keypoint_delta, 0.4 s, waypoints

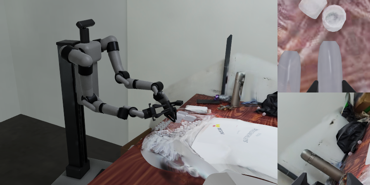R 157 664 1550, 96 -25 10, 27 84 -47, 31. L 229 802 1685, 47 84 -28, -51 0 -86, 18. Camera 821, 0 34 94, 100 0 0

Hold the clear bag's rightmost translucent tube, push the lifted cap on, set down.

R500500500499496502502503498 L499504499491502489506501515
